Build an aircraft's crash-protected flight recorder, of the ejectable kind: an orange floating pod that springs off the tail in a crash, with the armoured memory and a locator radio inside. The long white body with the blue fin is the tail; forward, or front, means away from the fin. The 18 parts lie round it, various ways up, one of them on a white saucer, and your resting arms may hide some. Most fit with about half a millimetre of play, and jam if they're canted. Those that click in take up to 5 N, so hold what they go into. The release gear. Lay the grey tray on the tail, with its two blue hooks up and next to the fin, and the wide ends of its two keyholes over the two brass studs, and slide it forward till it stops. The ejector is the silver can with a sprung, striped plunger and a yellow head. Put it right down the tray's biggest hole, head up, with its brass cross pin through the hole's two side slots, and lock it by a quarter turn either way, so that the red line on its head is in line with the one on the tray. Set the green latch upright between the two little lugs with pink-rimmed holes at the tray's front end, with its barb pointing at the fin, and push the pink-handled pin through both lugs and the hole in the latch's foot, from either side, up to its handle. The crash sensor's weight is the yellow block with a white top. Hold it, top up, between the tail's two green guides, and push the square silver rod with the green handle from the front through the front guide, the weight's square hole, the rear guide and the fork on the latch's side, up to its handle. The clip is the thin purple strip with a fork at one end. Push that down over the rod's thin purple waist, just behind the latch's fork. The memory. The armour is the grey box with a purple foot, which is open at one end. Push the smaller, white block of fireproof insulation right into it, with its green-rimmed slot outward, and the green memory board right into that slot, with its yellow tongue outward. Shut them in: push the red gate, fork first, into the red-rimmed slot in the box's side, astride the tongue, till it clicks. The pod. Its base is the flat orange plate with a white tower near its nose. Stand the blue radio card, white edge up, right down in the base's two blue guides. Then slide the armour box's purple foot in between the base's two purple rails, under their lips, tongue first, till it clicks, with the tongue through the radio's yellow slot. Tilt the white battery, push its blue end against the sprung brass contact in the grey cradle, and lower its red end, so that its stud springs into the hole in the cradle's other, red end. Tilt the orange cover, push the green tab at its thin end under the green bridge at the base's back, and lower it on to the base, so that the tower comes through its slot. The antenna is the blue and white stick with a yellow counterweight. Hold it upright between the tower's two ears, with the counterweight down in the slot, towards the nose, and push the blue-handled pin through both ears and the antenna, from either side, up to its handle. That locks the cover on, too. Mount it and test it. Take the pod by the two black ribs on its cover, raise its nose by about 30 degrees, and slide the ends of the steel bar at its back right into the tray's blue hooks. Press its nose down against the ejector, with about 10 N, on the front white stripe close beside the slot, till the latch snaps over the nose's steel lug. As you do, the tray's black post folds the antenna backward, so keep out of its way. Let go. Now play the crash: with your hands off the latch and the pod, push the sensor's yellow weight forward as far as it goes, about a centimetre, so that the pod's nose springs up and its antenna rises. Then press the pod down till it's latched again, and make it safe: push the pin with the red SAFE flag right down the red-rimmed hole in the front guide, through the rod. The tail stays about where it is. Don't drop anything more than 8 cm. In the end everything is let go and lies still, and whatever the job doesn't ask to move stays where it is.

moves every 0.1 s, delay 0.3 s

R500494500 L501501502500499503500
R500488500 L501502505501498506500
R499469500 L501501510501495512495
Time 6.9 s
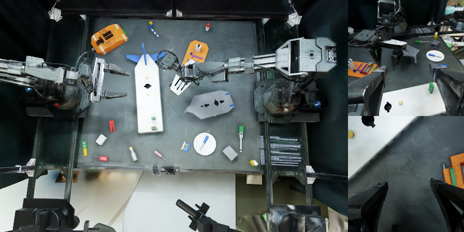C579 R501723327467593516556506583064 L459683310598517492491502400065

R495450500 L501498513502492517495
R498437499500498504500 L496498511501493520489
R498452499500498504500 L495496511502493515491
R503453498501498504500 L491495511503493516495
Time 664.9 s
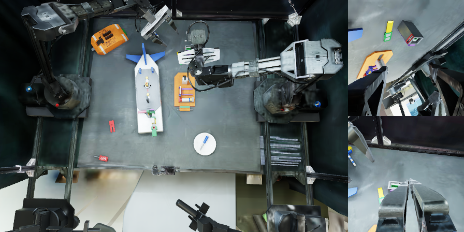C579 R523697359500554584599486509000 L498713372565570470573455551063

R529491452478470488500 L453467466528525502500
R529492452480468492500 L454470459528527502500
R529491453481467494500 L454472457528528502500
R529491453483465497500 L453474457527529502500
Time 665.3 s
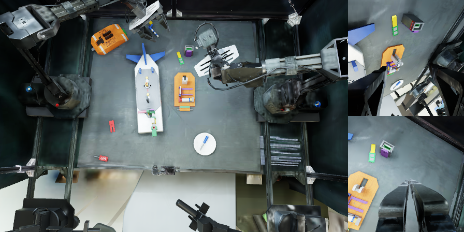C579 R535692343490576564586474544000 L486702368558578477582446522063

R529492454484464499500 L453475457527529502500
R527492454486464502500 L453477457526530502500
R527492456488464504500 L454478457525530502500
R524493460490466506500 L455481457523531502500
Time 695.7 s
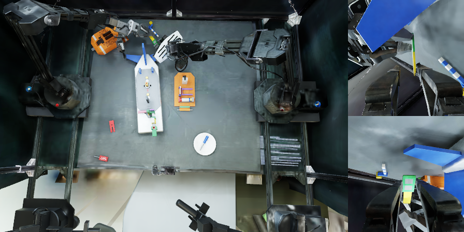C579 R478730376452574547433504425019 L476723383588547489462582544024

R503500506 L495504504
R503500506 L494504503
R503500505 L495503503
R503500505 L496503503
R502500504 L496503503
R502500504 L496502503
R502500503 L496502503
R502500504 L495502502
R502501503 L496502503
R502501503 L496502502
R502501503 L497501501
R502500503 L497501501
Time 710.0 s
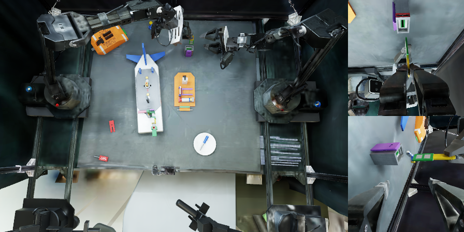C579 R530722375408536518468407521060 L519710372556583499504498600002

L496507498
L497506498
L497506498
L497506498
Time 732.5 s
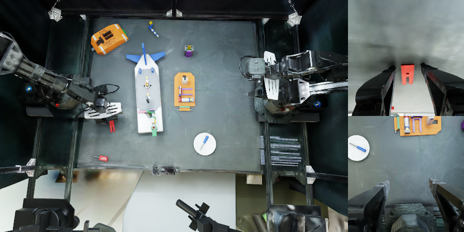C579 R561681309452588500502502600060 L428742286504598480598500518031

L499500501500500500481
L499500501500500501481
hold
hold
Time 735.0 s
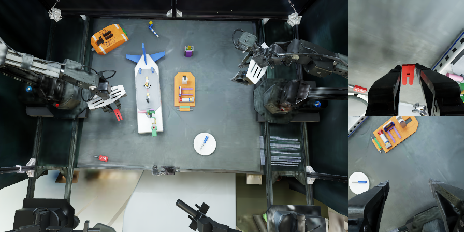C579 R554687323453588506555523580060 L439726299508598481587503549020

R485523529481533503500 L549480564501472498490
R485523529481532504495 L549485566502474498490
R485523529482533504500 L549487567502475498490
R485523529482533503500 L549492566502477498490
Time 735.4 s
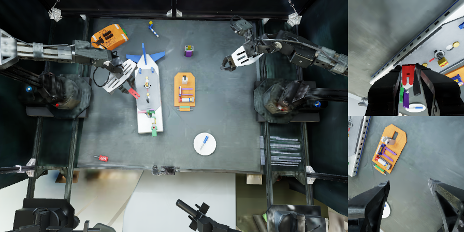C579 R548694334453588507581540544058 L455719320513598485563503578020

R485522528481532504500 L549495567503478498490
R484520528481532504500 L550500566503479498490
R484519529482533504500 L551503565503480498490
R483519527482532505495 L547510561503482498490
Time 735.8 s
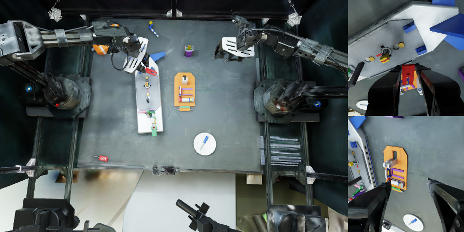C579 R543703344452588506588548497054 L471717342516598491536503593020

R483519526482532505495 L544514557503484498490
R483519525482532504500 L532515541503490497490
R483519524482532504500 L521514528502494497490
R482519522481531504500 L513506515502497496490
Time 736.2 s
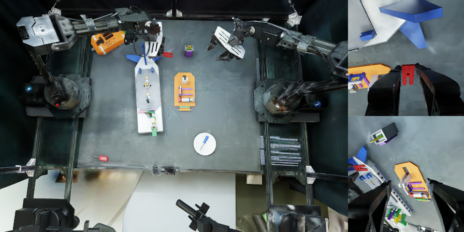C579 R537711354451587504575545451051 L488723362516599496512502599020

R481518521481531505500 L509498510502498496490
R479518519481531505500 L507491508502499496490
R478518518480531505500 L506488506502499496490
R477515516481529505500 L506487506502499496490
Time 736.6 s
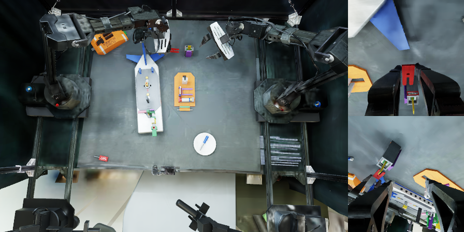C579 R530720361449586503546530417050 L493732369515599497505502600020

R476513514483527504500 L506487506502499496490
R481506510489518503500 L505487506502500497490
R487501505494510503500 L505487506502500497490
R493496500497504502500 L505486506502499496490
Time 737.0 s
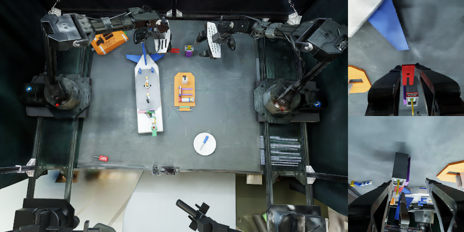C579 R523728368447585502509508401050 L494732370516599498505502600020

R496494499 L506487506502499496490
R497493498 L505486506502500496490
R498493498 L505487506502500497490
R498493498 L505487506502499497490
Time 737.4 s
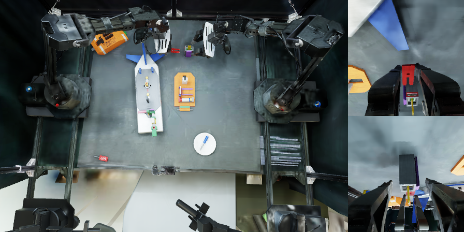C579 R519731370446584503495500400050 L494732370516599498505502600020

R498493498 L505487505502499497490
R498493497 L505486506502500496490
R498493497 L506486505502500496490
R498493498 L505486506502500496490
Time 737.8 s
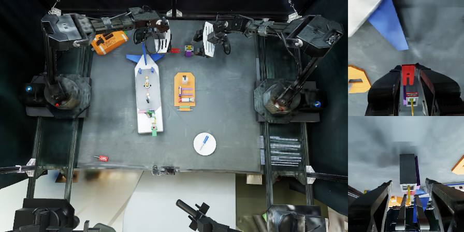C579 R519731370446584503494499400050 L494732370516599498505502600020

R498493498 L505486506502500496490
R498493499 L505486506502500496490
R499493499 L505486506502500496490
R499493499 L504486506502500497490
R498493499 L504486506502500497490
R499493499 L505486506502500496490
R499493499 L506486506503500496490
R498493499 L505486506503500496490
R499493499 L505486505502500497490
R498493499 L504486505502500497490
R498493499 L505486505502500496490
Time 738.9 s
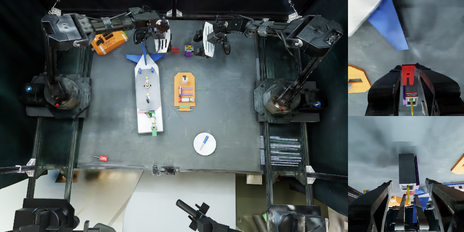C579 R519731370446584502494499400050 L494732370516599498504502600020

R499494499 L506486505502500496490
R499494498 L505486505502500496490
R499494499 L505486505502500497490
R498493498 L504486505502500497490
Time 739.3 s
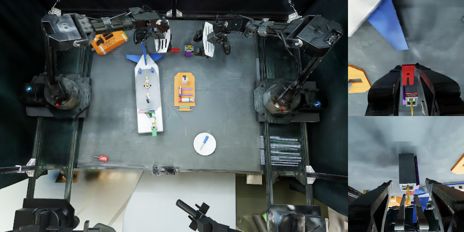C579 R519731370446584502494499400050 L494732370516599498504502600020

R499494498 L505487505502500496490
R499493499 L506486505502500496490
R499494499 L505486505502500497490
R498493499 L505486505502500497490
R499494498 L505487505502500496490
R499494498 L505487505502500496490
R498493499 L506486505502500496490
R499493499 L505486505502500497490
R499494499 L504487505502500497490
R499494499 L505487505502500496490
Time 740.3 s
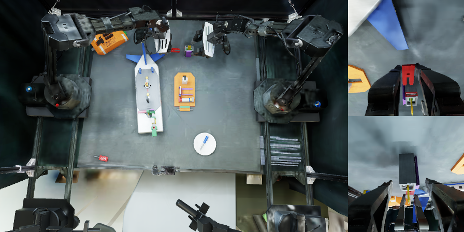C579 R519731370446584502494499400050 L494732370516599498504502600020

R499494499 L505487505502500496490
R499494499 L505486506502500496490
R499494498 L504487505502500497490
R499494499 L504487505502500497490
R499494499 L504487505502500497490
R500494500 L505487505502500497490
R499494500 L505487505502500496490
R497496500 L505487505502500496490
R496497500502499502500 L504487505502500497490
R494502499 L504487505502500497490
R493506500 L504487505502500497490
R494509500 L504487505502500497490
R495506499 L505487505502500497490
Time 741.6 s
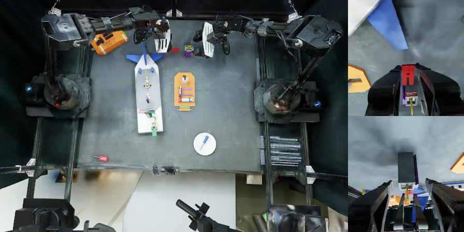C579 R518731370445583502495500400050 L494732370516599498504502600020

R496505500 L505487505502500497490
R497506500 L505487505502500496490
R497507500 L505487506502500496490
R497507500 L505487505502500497490
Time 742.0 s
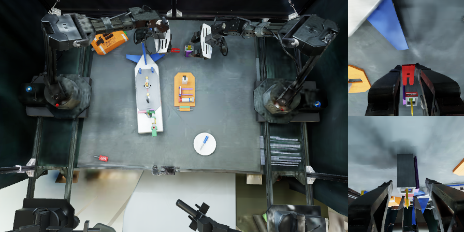C579 R517733370444583503495500400050 L494732370516599498504502600020

R497506500 L504487505502500497490
R498504499 L505487505502500496490
R498502500 L505487505502500496490
L504487505502500497490
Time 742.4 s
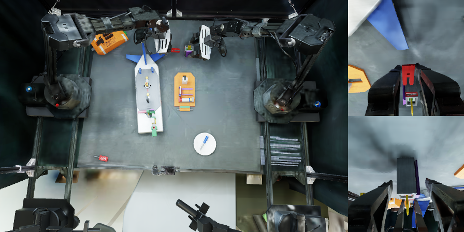C579 R516735370444583503495500400050 L494732370516599498504502600020

L504487505502500497490
L504487505502500497490
L504487505502500497490
L505487505502500497490
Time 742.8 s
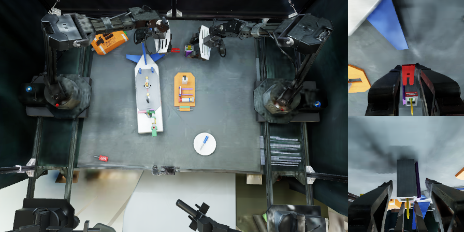C579 R515736370444583503495500400050 L494732370516599498504502600020

L505487505502500497490
L505487505502500496490
L505487505502500496490
L505487505502500497490
L504487505502500497490
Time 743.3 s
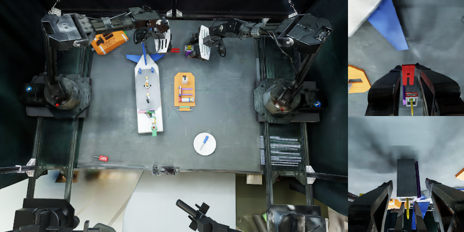C579 R515736370444583503496500400050 L494732370516599498504502600020

L505487505502500497490
L505487505502500496490
L505487505502500496490
L505487505502500497490
L504487505502500497490
L505487505502500497490
L505487505502500496490
L505487505502500496490
L505487505502500497490
L504487505502500497490
L505487505502500497490
L505487505502500496490
L505487505502500496490
L505487505502500497490
L504487505502500497490
L505487505502500497490
L505487505502500496490
L505487505502500496490
R500500499500499501460 L505487505502500497490
R500500499500499501460 L504487505502500497490
R501500500500500500465 L505487505502500497490
R502501500499501500471 L505487505502500496490
R502501500499501500471 L505487505502500496490
R502500500499501500471 L505487505502500497490
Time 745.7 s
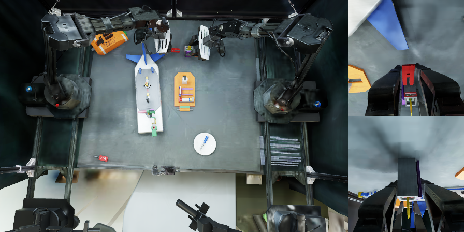C579 R515736370443582503497501400030 L494732370516599498504502600020

R503502500 L504487505502500497490
R503503499499500499490 L505487505502500497490
R504505499 L505487505502500496490
R505505499 L505487505502500496490
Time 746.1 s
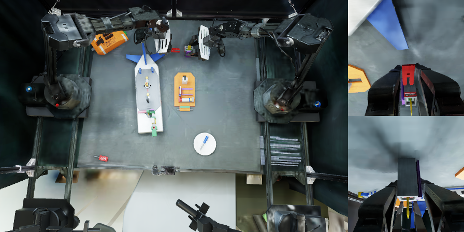C579 R514736370443582503497501400030 L494732370516599498504502600020

R505505499 L505487505502500497490
R505505499 L504487505502500497490
R505505498 L505487505502500497490
R505506498 L505487505502500496490
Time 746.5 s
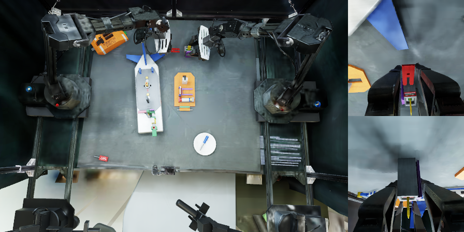C579 R514736369443582502497501400030 L494732370516599498504502600020

R505506498 L505487505502500496490
R505506498 L505487505502500497490
R506506498 L504487505502500497490
R506506498 L505487505502500497490
R505505499 L505487505502500496490
R505505499 L505487505502500496490
R506506498 L505487505502500497490
R506506498 L504487505502500497490
R505505499 L505487505502500497490
R505505499 L505487505502500496490
R506506498 L505487505502500496490
R506506498 L505487505502500497490
R505505499 L504487505502500497490
R505505499 L505487505502500497490
R505505499 L505487505502500496490
R505505499 L505487505502500496490
R506506498 L505487505502500497490
R505505499 L504487505502500497490
R505505499 L505487505502500497490
R506505499 L505487505502500496490
R506505499 L505487505502500496490
R505505498 L506487505502499497490
R505505498 L506488505502499497490
R505505498 L509489504502499497490
R505505499 L512489503503499496490
R505505499 L512489502503499496490
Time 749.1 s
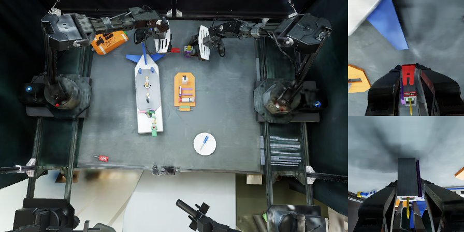C579 R514736369443582502497501400030 L494732370516599498504502600020

R506506498 L513489501503499497490
R506506498 L515489500503499497490
R505505499 L514489499502500496490
R505505499 L511488499502501496490
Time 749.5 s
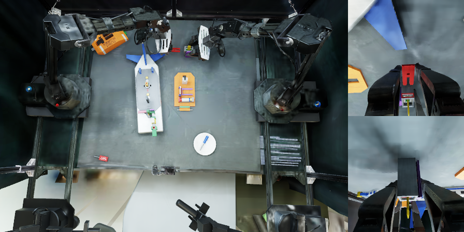C579 R514736369443582502497501400030 L495733371516599499501501600020

R506506498 L510487501502500496490
R506506498 L510487501502500496490
R505505499 L510486501502501496490
R505505499 L509486501502501496490
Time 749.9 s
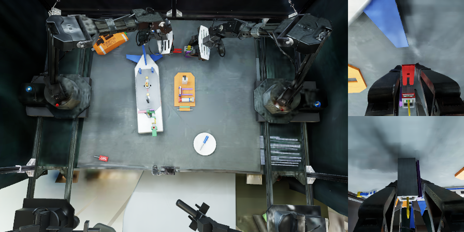C579 R514736369443582502497501400030 L496734370515599499501501600020

R505505499 L509486500502501496490
R506506498 L509486501502501496490
R505505499 L509486500502501497490
R505505499 L509486500502501497490
R506505499 L508486500502501496490
R506506498 L508486501502501496490
R505505498 L508486501502501496490
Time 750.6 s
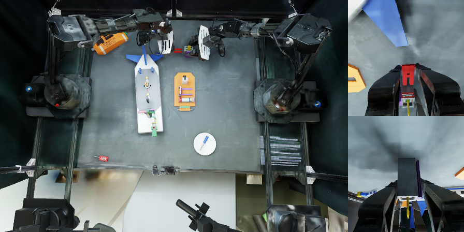C579 R514736369443582502497501400030 L497734370515599499500501600020

R505505498 L507486500502501497490
R505505499 L507486501502501497490
R505505499 L507486501502501496490
R506506498 L508486501502501496490
R505505499 L508486501502501496490
R505505499 L507486500502501497490
R505505499 L507486500502501497490
R505505499 L507486501502501496490
R506505499 L508486501502501496490
R504504499 L508486500502501496490
R504504499 L507486500502501497490
R504504499 L507486501502501497490
R504504499 L508486500502501496490
R504504499 L507486501502501496490
R504504499 L507486501502501496490
R503504499 L508486500502501496490
R503504499 L507486500502501497490
R504504499 L506486501502501497490
R504504499 L507486501502501496490
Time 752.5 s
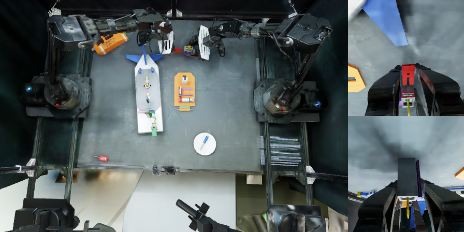C579 R514736369443582502497501400030 L497734370516599499500501600020

R504504499 L507486501502501496490
R504504499 L507486500502501497490
R504504499 L507486500502501497490
R504504499 L507486501502501497490
R504504499 L508486501502501496490
R504504499 L507486501502501496490
R504504499 L507486500502501496490
R504504499 L507486501502500496490
R504504499 L507486500502501497490
R504504499 L507486500501501497490
R504504499 L507486500501501497490
R504504499 L508486501502501496490
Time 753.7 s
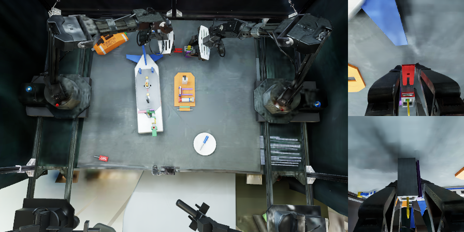C579 R514736369443582502497501400030 L497734371516599500500500600020

R504504499 L508486501502501496490
R504504499 L507486501502501496490
R504504499 L507486501502501496490
R504504499 L507486501502501496490
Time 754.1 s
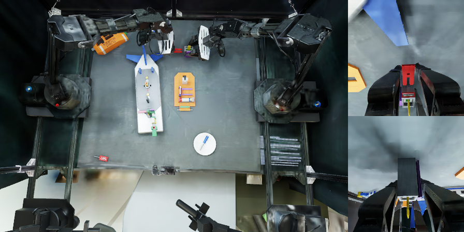C579 R514736369443582502497501400030 L497734370516599499500501600020

R504504499 L506486500502501497490
R504504499 L506486500502501497490
R504504499 L506486501502501497490
R504504499 L507486501502501497490
R504504499 L507486501502501496490
R504504499 L507486501502501496490
R504504499 L507486500502501496490
R504504499 L507486500502501497490
R504504499 L507486500502501497490
R504504499 L510479500502501495490
R504504499 L513472499503502494490
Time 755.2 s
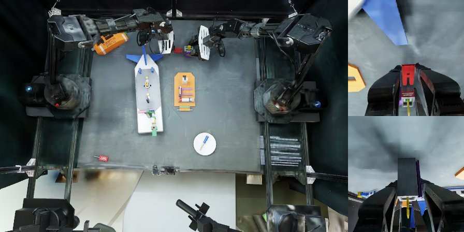C579 R514736369443582502497501400030 L497734370516599499500501600020

R504504499 L513474499503502494490
R504504499 L512474500503502494490
R504504499 L510476501503501494490
R504504499 L509477502503501494490
R504504499 L509476502503501494490
R504504499 L509477502503501495490
